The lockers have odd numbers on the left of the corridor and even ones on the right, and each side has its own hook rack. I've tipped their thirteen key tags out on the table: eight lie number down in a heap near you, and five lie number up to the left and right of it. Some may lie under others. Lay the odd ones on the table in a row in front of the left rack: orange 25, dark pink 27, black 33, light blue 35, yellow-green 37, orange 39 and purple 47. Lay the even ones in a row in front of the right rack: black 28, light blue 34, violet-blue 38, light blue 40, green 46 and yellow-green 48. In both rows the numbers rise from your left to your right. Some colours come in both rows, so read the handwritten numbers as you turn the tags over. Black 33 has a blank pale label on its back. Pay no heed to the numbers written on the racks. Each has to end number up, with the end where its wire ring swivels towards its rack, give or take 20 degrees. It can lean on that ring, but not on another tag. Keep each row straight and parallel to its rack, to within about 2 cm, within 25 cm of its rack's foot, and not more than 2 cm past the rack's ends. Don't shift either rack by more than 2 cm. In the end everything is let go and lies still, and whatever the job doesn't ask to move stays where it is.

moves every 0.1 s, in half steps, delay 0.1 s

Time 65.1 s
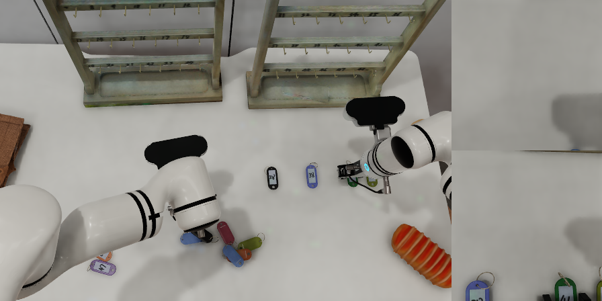C569 R571715316503598518600496507031e586609257 L488715299496598520598500519021e450607261

R502470500 L496478516
R502456502 L499466512
R504438504 L499448508e488460523
R502426504 L500436504e485452527
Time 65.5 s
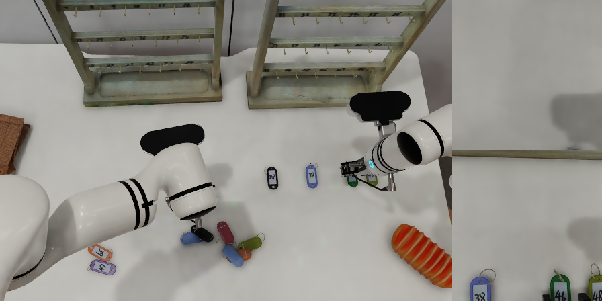C569 R571709315503598517600496507031e588606257 L488710302497598520598499520021e448604263

R504452504 L498458504
R504482504 L498488502
hold
hold
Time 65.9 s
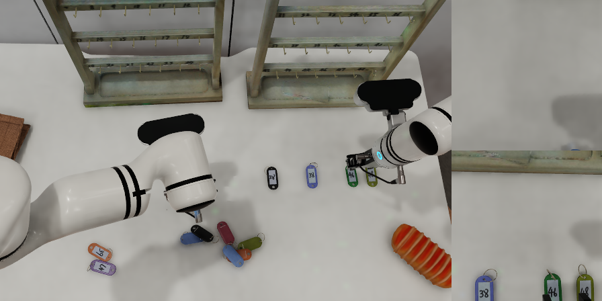C569 R571701316503598518600496507031e592602256 L487703302497598520598499520021e445598266

hold
R489488493499506512506 L500488498501512494500
R477476486500510522506 L502476498499526488500
R478466480499514526500 L498466498502532484500
R473464473497516528500 L503462494502534482500
R469464471495516530500 L505460490504536482500
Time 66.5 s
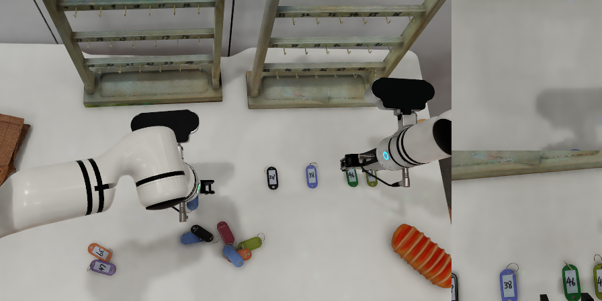C569 R565696313489598517599511500036e597601252 L488698302509598520600491500021e435595267

R469466469495514530500 L505458490506532481500
R469466469495514528500 L507460489506532481500
R467468468493514527500 L507460489506532481500
R465468468493514527500 L507460487508532481500
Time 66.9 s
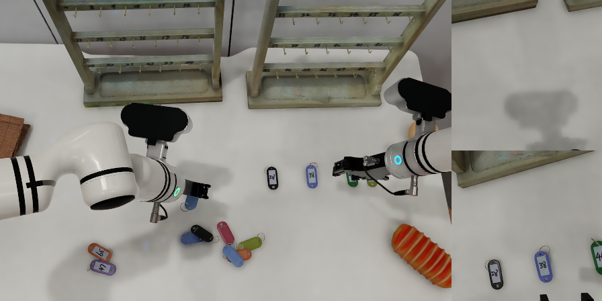C569 R558689307470594516594532489036e603600246 L490689300526594520594479474021e420591266

R465470466491514527500 L505460486510532481500
R465470466491514529500 L505460486512530481500
R465470466489514529500 L507460489512528481500
R465470466489512527500 L507460487514530481500
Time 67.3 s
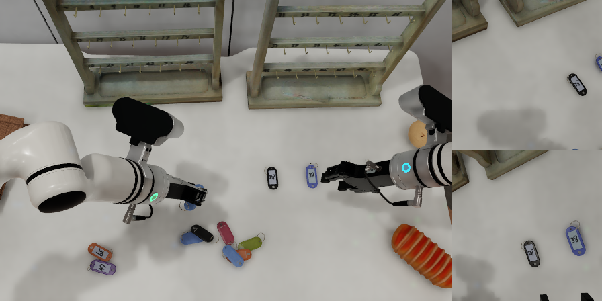C569 R549682301453587514584550477036e606601240 L491681297543588519581471450021e409589262

R463468466489512527500 L507458487514528479500
R463468468487512529500 L506460485516528480500
R465470466485512529500 L505460486516526480500
R463468468485510529500 L507460487516524480500
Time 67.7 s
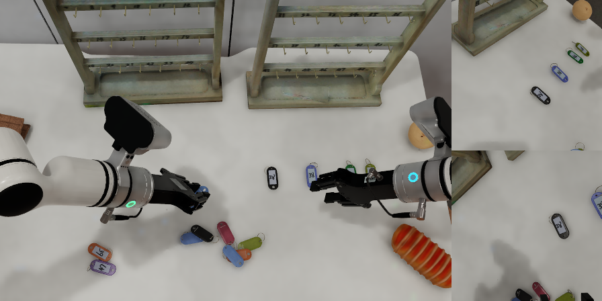C569 R542675294437577512570563466036e608604234 L493673294559579517562469428021e400589256

R463468468485510527500 L507460487518524480500
R463466472485510527500 L506462485518524482500
R463464470485508529500 L506462485518522480500
R463462472483508528500 L507460487520522478500
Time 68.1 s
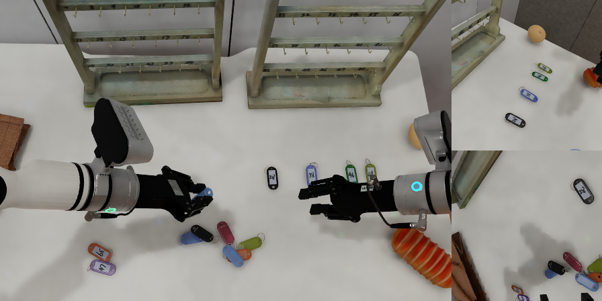C569 R534668288424564509555571455036e609607230 L495665291572568515542474413021e394595248

R465462472483508528500 L505462486520520480500
R464458476483506528500 L505462486522518480500
R466458476481506528500 L508460485524520478500
R468454481481504526500 L506460485522518478500
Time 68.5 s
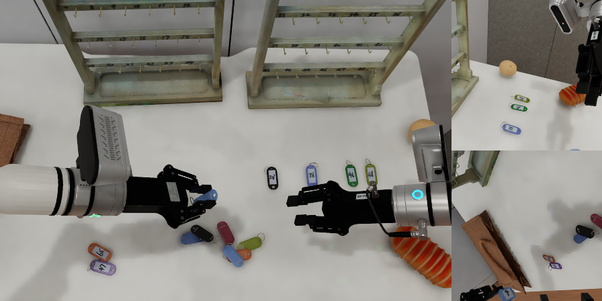C569 R527660283413549506538574444036e608611227 L497656287583554512523486404021e392603239

R468454481481504526500 L505460486524518478500
R469452485481504528500 L505462486526516479500
R471452485481502528500 L507462487524514478500
R473448487481502526500 L506460485526514479500
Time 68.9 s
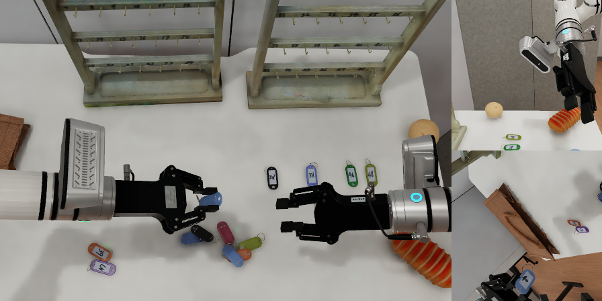C569 R520650279405532502522571433036e606614226 L498648284592538509509504400021e394611233

R473446489479500526500 L506460485529514477500
R475446489479498526500 L505460486529512477500
R477446494481498526500 L505460486527510477500
R478444496481498526500 L505460486529510477500
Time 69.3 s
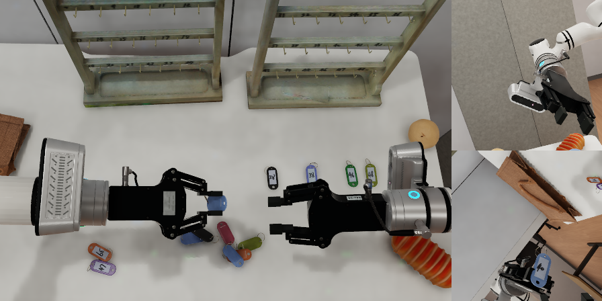C569 R515639277401514499510563423036e603617226 L500640281597521506500525403021e397617230

R478442496479498526500 L505460486529508477500e517518494
R482452498479496526500 L505466490529506477500e521518496
R488466499481494526500 L503476492529506477500
R492484499488496515500 L500490498515504488500
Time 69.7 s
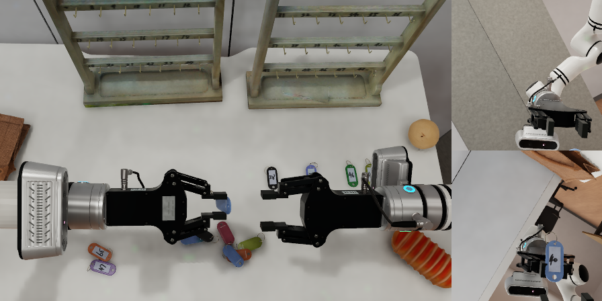C569 R512629276400495496501552415036e600620228 L501632278600504503500547412021e401621228

R496494500495498506500
hold
hold
hold
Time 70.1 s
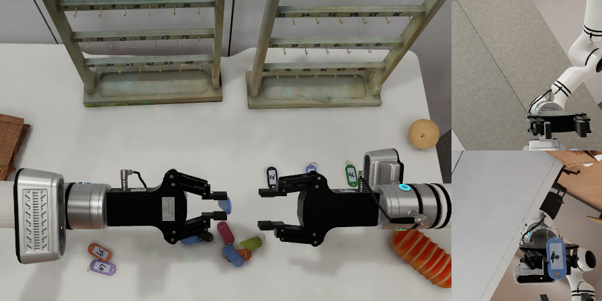C569 R511627276401491495500549413036e598622230 L501632278600501502501550413021e403623228

hold
hold
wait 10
R485522512500502502500
R473540523500502504500
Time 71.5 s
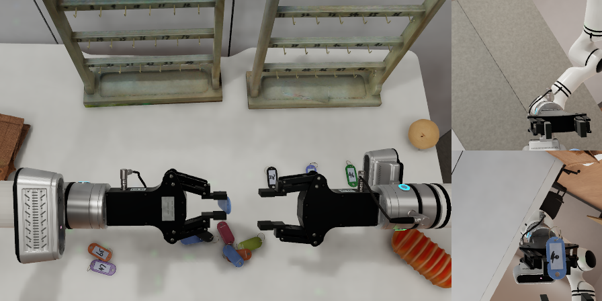C569 R511628276401490495499549413036e597622230 L501631278600501502501550413021e403623229

R474534517
R475522511498500504500
R475522511
R475522509500500504500
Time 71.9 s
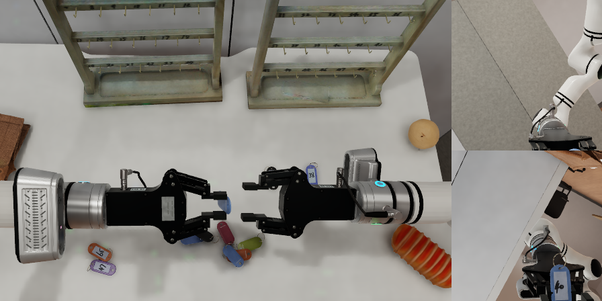C569 R506634280401488496497548413036e592626234 L501631278600501502501550413021e403623229

R479516510
R485512506
R486504503
R486500499
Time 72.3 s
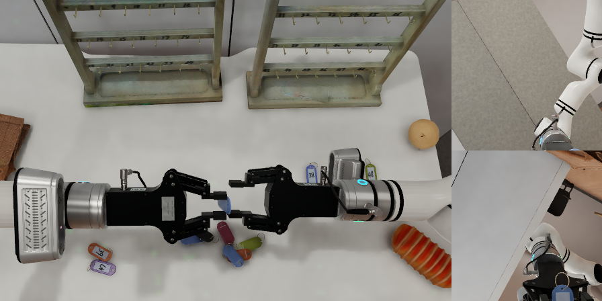C569 R502637282401486496497548413036e588627237 L501631278600501502501550413021e403623229

R484498498
R486500499
R486500501
R492500501498500500495
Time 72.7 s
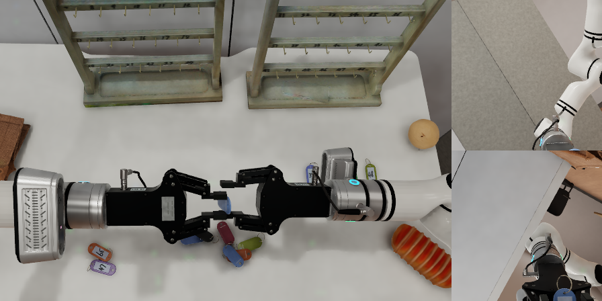C569 R499637281401486496497549413036e587628237 L501631278600501502501550413021e403623229

R496500500498500500495
R498500500500500500491
R498500500500500500491
R500502500500500500491
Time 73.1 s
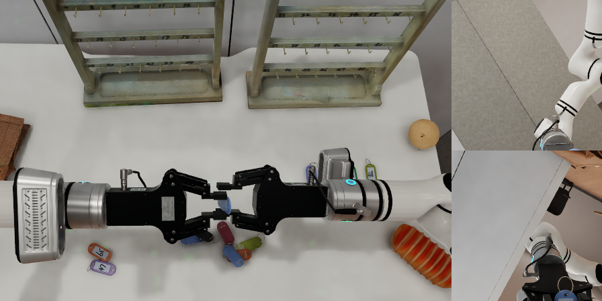C569 R498636281401486496497548412028e587628236 L501631278600501502501550413021e403623229

R500502500500500500491
R500500500500500500491
R500500502500500500493
R500500502500500500495
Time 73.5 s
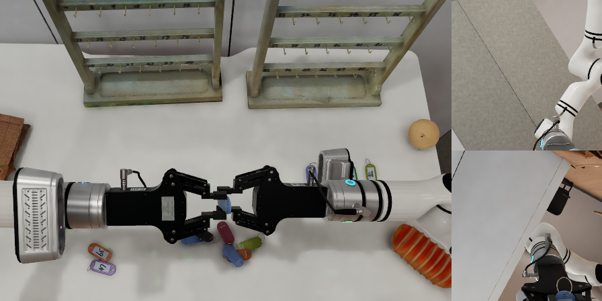C569 R498637281401486496497548412020e586628237 L501631278600501502501550413021e403623229

R500500500500500500495 L500500498500500500516
R500500500500500500506 L500500498500500500516
R519508506504502496500 L478506498500500504512
R539518510507502493500 L458512498499498508500
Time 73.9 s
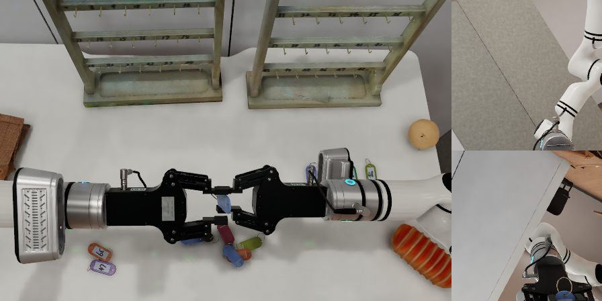C569 R498637281401486496497548413020e587628237 L501631278600501501501550413035e402622228

R552530518509504487500 L444526496498496516500
R554538522514504483500 L441538492500496522500
R556542524514506479500 L439546490499496524500
R537526516509504487500 L460532494500496516500
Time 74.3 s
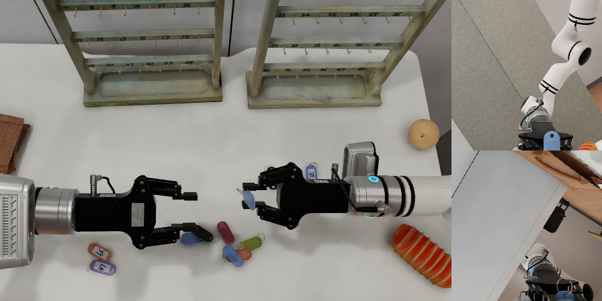C569 R508643285400496498499555417021e589625239 L490637277599513504497549413036e396618225

R535526512511502487500 L465536492500496516500
R539536512514502481500 L457548491500496522500
R546540517514504479500 L451556491499496526500
R544542517516504478500 L455556489499494528495
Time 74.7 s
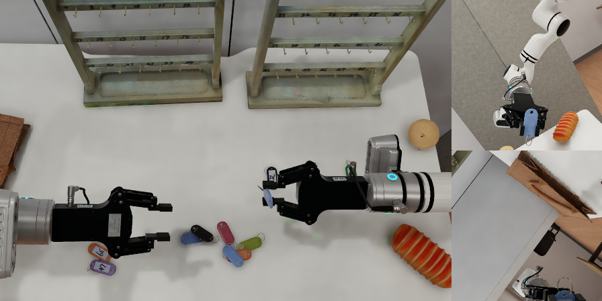C569 R516650287400507500504563422021e592622240 L481646275596527506492548413036e391614221

R544546517517502476500 L455560489499494530495
R537536514514502479500 L463548490499496524500
R539542516514500477500 L465548490499496526500
R542550519521500472500 L461558490499494532500
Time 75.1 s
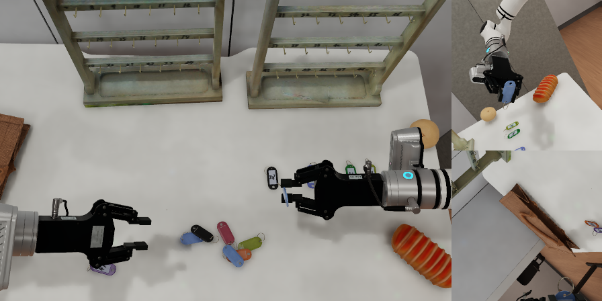C569 R524658290403522503513570430021e595618241 L473656274589545509486545412032e387610217

R531536515514500479500 L473542491500496522500
R531536515514500479500 L475538491502496522500
R538550520517498474500 L469548491501494530500
R530534517512498481500 L477534492500498522500
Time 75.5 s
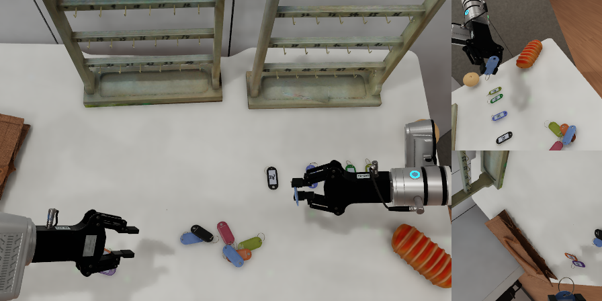C569 R530667294407537507526575439021e596616241 L467666272578561512481542411032e383605215

R530534519512498481500 L481532492500498522500e487470509
R538546524517496474500 L474542495501494532500
R528534519512498479500 L485528494502498522500
R528532521512496479500 L488524495502500522500
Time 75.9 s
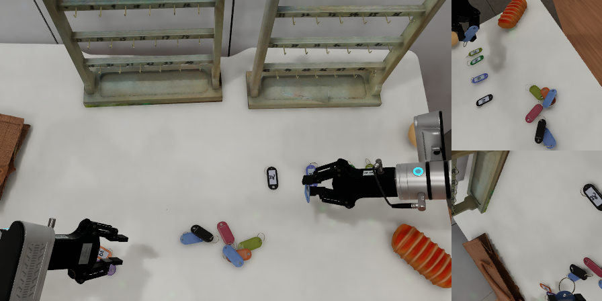C569 R537675298414550509538576447021e597614243 L462674270565574514477537410032e381599217

R537544528517494472500 L479536494501496530500
R528530523510498479500 L488522495504502521500
R526528523510496479500 L490522495502500522500
R535540530515492471500 L482530498501494532500
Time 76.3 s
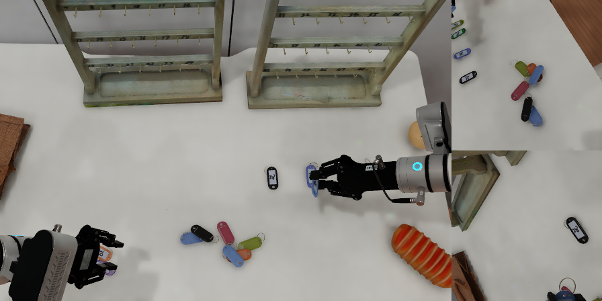C569 R542683302422562512551573455021e597612244 L458679269552584515474532409032e381597221

R542546539517490468500 L483532492502500536500
R540544540517488468500 L487530493502500536500
R536542538516488465500 L488528495500498538500
R530538537516488465500 L490526495500498538500
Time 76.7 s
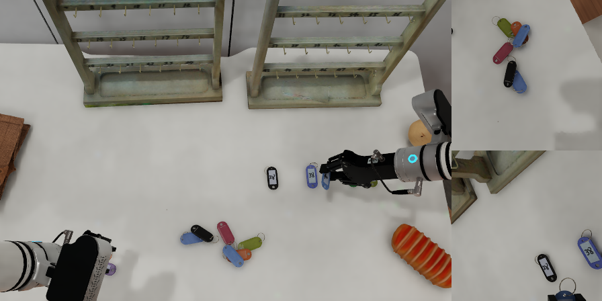C569 R551692310437577515570564467021e596610248 L454686268527595517472524407032e385599231

R525532531514486465500 L490524497500498536500
R523528527512486465500 L490522495500498536500
R518522520512484467500 L490522497500498538500
R516518516512484467500e495498506 L492520497500498538500
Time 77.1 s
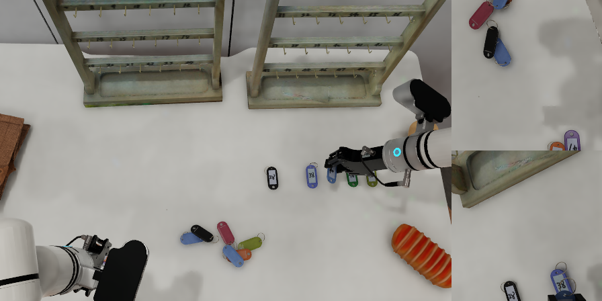C569 R556699315456588517586546479021e594608251 L451691267500599516471516406032e399607244

R515516512510484465500e493498507 L492518499500496538500
R507514511507484469500 L494516499500496534500
R501510506506488481500 L498508502500500522500
R501508506504488480500 L496508502500498520500
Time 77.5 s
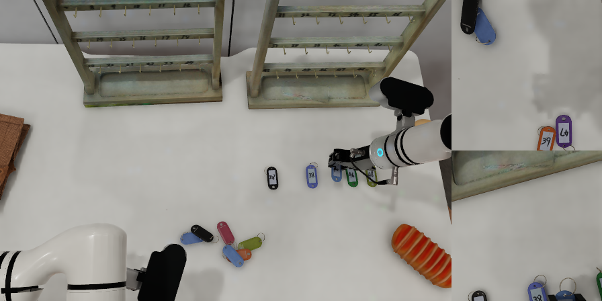C569 R559703317475595519596527491021e593607253 L449695267476596516471508405032e417612253

R508512503503488474500 L494510499499496526500
R501506506504488478500 L498510498499498524500
R500508504503486476500 L498508500501496526500
R504512504501484470500 L494510499501494532500
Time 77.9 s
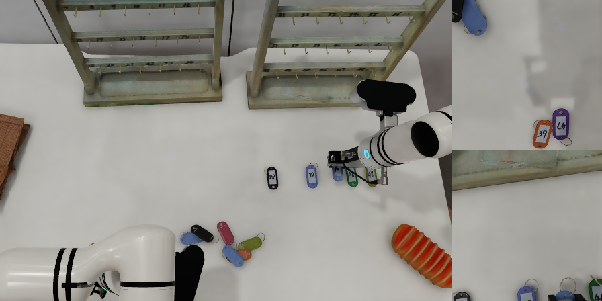C569 R561705318489597520599511498021e590606255 L448697267460590514473503404032e429614256

R496506502500488480500 L500506500500498522500
R494500501501494494500 L500502500499500508500e527488511
Le507486513
hold
